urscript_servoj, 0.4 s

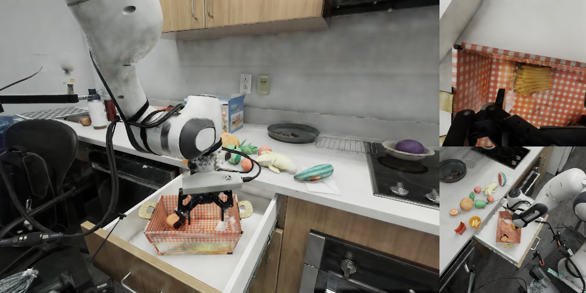R joints -15 17 20 -138 -16 150 -38, 476 50 139, -5 -3 -100, -83 56 3, 88. Camera 169 -334 556, 64 67 -36, 72 -69 -1
servoj([-0.2622, 0.2931, 0.3483, -2.4080, -0.2710, 2.6181, -0.6595])
rq_move(0)

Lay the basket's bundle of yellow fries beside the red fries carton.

servoj([-0.2346, 0.3156, 0.3209, -2.3942, -0.3073, 2.6555, -0.6173])
